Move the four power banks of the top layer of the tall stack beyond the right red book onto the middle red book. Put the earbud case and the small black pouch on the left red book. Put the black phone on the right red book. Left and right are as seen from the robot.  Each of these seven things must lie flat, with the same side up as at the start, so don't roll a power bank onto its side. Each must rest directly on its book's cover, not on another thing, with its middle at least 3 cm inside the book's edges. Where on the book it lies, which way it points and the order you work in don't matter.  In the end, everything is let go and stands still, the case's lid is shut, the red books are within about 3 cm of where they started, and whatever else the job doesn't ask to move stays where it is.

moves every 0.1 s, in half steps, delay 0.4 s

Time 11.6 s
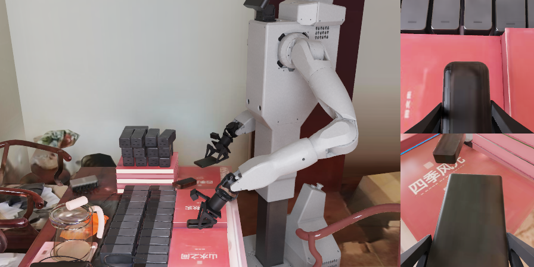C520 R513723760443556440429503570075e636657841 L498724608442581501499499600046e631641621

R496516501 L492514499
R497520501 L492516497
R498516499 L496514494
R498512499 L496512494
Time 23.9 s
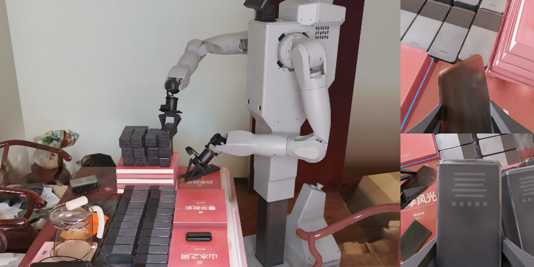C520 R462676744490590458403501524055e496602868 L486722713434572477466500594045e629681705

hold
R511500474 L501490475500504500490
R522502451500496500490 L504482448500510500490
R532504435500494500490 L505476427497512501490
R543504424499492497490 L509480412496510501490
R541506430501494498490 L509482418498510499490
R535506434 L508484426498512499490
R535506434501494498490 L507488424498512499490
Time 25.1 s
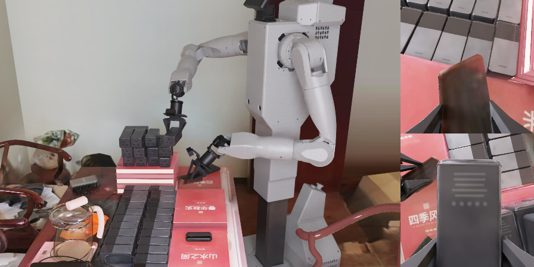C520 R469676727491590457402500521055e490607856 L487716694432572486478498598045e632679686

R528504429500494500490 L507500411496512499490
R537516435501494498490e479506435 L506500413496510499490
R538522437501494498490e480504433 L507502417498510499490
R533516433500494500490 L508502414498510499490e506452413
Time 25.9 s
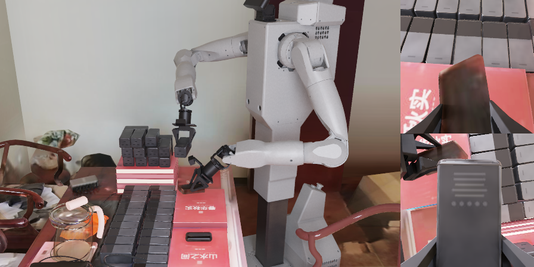C520 R482681703495590457401501515055e482611833 L490715667430571499495498600045e636668655

R538530437e496512430 L506500413498510499490
R536528437500494500490e498510431 L505498410496510499490
R532524437500494500490 L506496408496510501490
R527520433499494502490 L507498411497510501490
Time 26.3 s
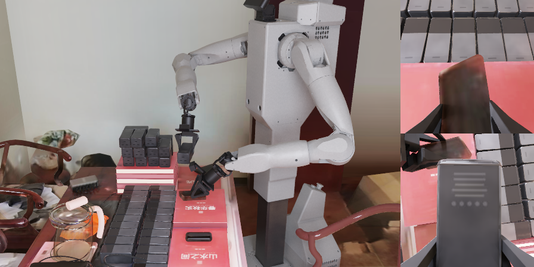C520 R485683692494590457401500513055e480614822 L491715654430571504503498600045e636660642

R532526435 L509500412498510499490
R536530437500494500490 L507502411496510499490
R540530436499494497490 L505498410496510501490
R536530437 L504500412497510501490
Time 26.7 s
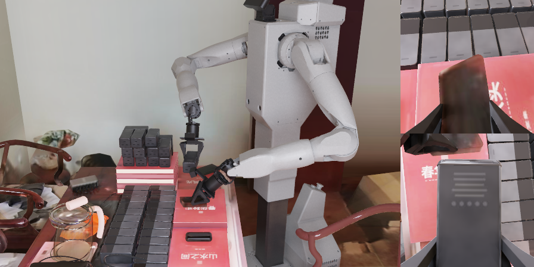C520 R491689680496590457401500510055e480617809 L492715638430571511512497599045e636651632

R536528437500496500490 L506502413497510501490e486480480
R536528437500494500490 L507504411496510499490
R538528437500492500490 L508506415498508499490
R536528437500494500490 L503500411497508501490
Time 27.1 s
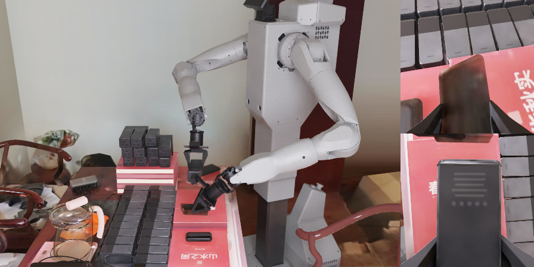C520 R495693670497590457400500508055e482621798 L493716625431571516520498598044e635645626

R536526437 L504502412497510501490
R538530437498494499490e535530438 L505502410497510501490
R542534439499494497490e538532442 L503502410497508501490
R536544447501496498490 L502506413497510501490
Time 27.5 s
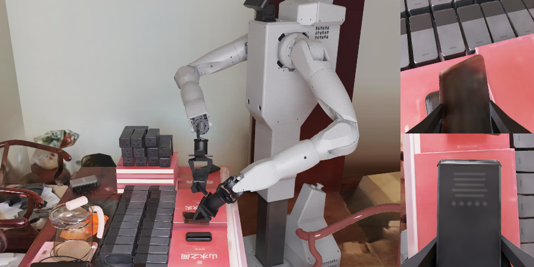C520 R501699657498590457400500505055e486624785 L495717609433571522529497596044e631642622

R534550453501494498490 L502512418497510501490
R524530470 L498506446
R516530480e530532481 L495520468499502502490
R511534483e533540486 L497532480
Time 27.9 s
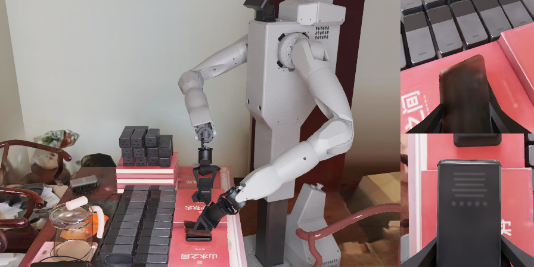C520 R505704647499590456400500502055e490628775 L496719596435571527536498593044e626640620

R509544486 L501542473500502500490
R518536498 L499520480
R521522495 L496514488
R513512488e521522495 L496516492
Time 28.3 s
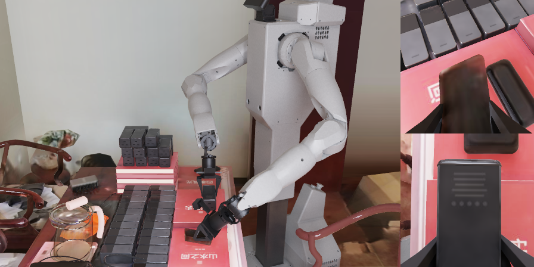C520 R510710641501590455400500499055e495631768 L497720584436571529541500591044e619640619

R506514489e523526496 L498520493
R509522499 L501520496
R519528505 L501516498
R513514498 L499510496
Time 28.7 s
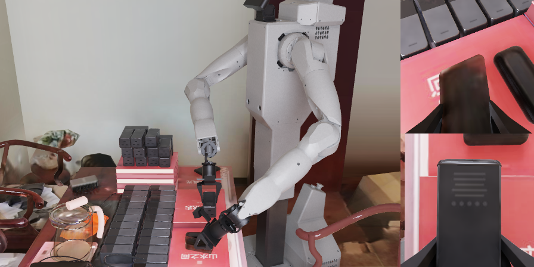C520 R510718640501590457400501500055e499636767 L497727582437571530542499591044e614643621

R509508493 L498510495
R509508493e516518497 L499514496
R510510495e520520499 L501512498
R513510498 L501506498
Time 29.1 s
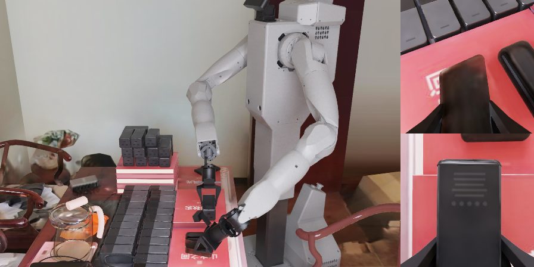C520 R509721640500590457400500500055e502639767 L497731581436571530542499591044e611644622

R516510504
R509502499
R507500498
R507500498
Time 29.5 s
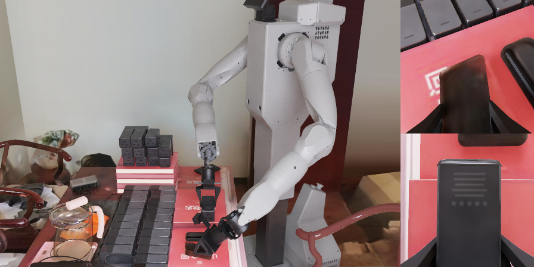C520 R509722639499589455400499500055e504641767 L497733581436571530542500591044e609645623

R505500498
R505500498
hold
hold
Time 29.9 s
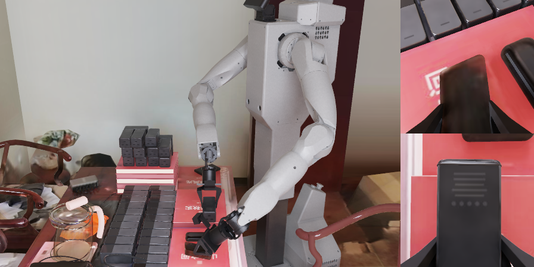C520 R510723639500590456400500500055e504642767 L497733581436571530542500591044e609645623

hold
hold
R499500502500500500516 L502502501501500498537
R500500500500500500516 L500502500501500498537
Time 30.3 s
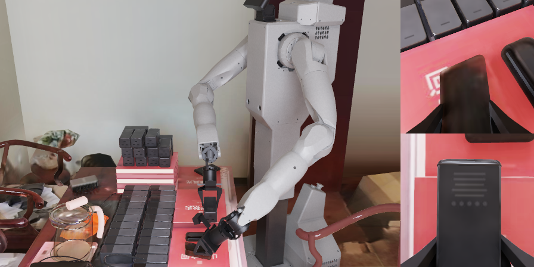C520 R511723639501590456400500500055e504642766 L497733581436571530542500591044e609645623

R500500500500500500515 L500502500500500500532
R500508506 L497498501500500500512
R499510508 L497498503
R499508508
R498506506
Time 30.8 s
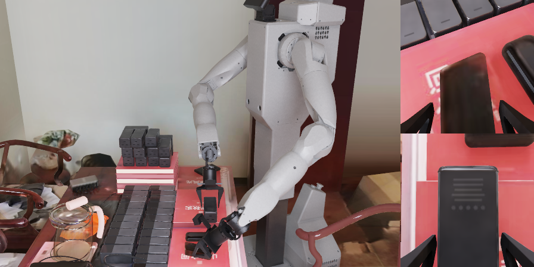C520 R511721638501589455400501500067e504642766 L497733580436571530542499591072e609645623

R499486504 L498482499
R499468502 L500464500
R503448499 L499446502
R494436498 L506436489
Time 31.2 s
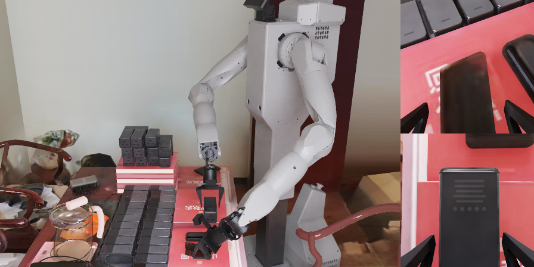C520 R511722638501589455400500500068e504642766 L497733580437571530542499591078e609645623

R488424509499502502505 L509434486
R484420520499502502505 L507436492
R473436539 L505438498
R461456554e449458552 L505440498
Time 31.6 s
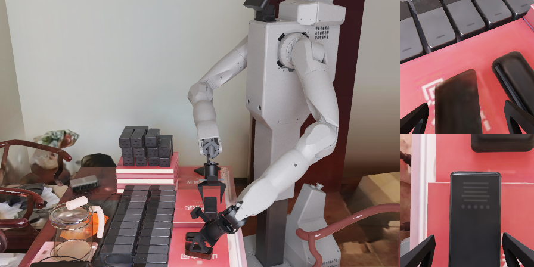C520 R512716638502590456400501499069e503641767 L495727583437571531543498590078e612643621

R453470564e445450557 L506462496
R449468562 L507484494
R445458557 L505500498
R458464557 L504504499
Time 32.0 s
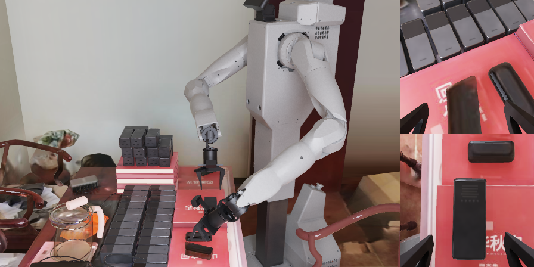C520 R511701641502589455400502499072e497637773 L496715582437571531542498591078e618638617

R461470560502502501500e461450554 L504504499
R460470562e461444554
R453460557
R451454552
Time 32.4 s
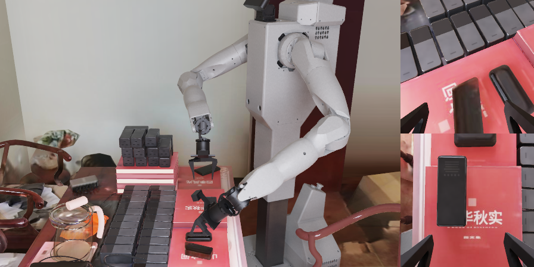C520 R503696652500589455400500500072e490631783 L496710580436571530542500591078e620635616

R457464559
R461468560
R460468562500502500500e479452558
R458468561e481448559
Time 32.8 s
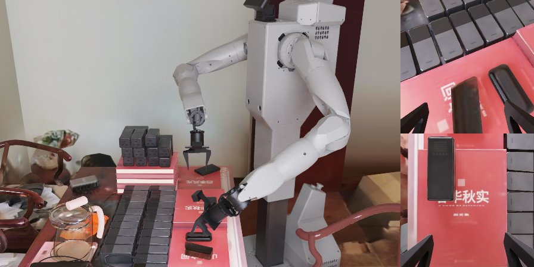C520 R496690664500590456400500500072e483622794 L497710581437571530542499591078e620635616

R455462558
R454460556
R458464557
R459466560
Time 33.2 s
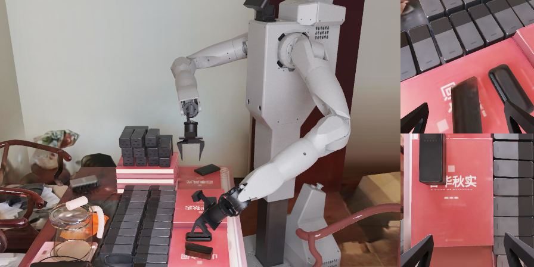C520 R490684676500590456400500501072e479615806 L497710581437571530542499591078e620635616

R458468561500504500500
R460470562
R460472564
R460474564
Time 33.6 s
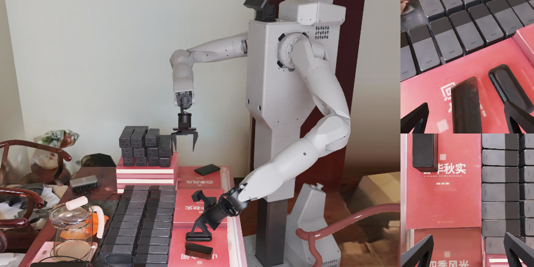C520 R483678686500590455400500501072e477607817 L497710581437571530542499591078e620635616

R458474563
R458476561
R460478564e516488561
R460480564e520494563
